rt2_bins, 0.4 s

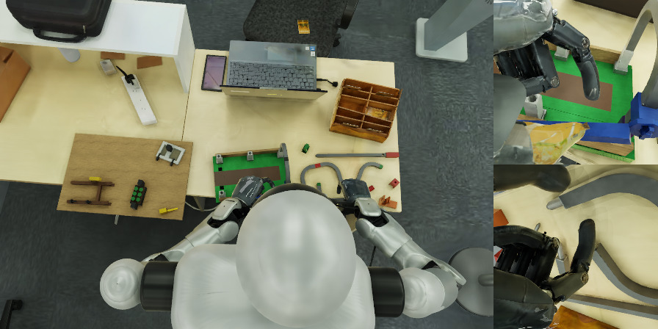R 315 -263 25, 1 10 -99, 100 6 1, 29, tips 27 108 126, 18 144 135, 2 107 74, -19 110 78, -39 109 74. L 309 -28 106, 4 -64 -76, -100 -3 -3, 26, tips 55 -113 114, 58 -145 129, 28 -105 67, 7 -114 72, -12 -119 68. Camera -21 46 1323, 33 1 -94, 3 -100 0

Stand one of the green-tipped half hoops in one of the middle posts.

0 128 128 128 128 128 128 175 128 128 128 128 128 128 128 128 128 128 128 128 128 128 128 128 128 128 128 128 128 173 128 128 128 128 128 128 128 128 128 128 128 128 128 128 128
